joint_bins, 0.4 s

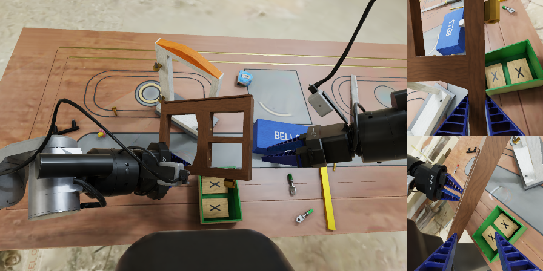R joints -22 -90 -15 -108 -140 82 -94, 308 -197 286, 14 80 -58, 63 -52 -58, 53. L joints -59 70 -36 -138 86 50 111, 302 -22 190, 18 -79 -59, -93 6 -37, 22. Camera 141 -7 723, 43 -10 -90, -5 -99 9

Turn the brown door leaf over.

140 123 118 124 121 113 164 124 128 128 128 128 128 128 128 0
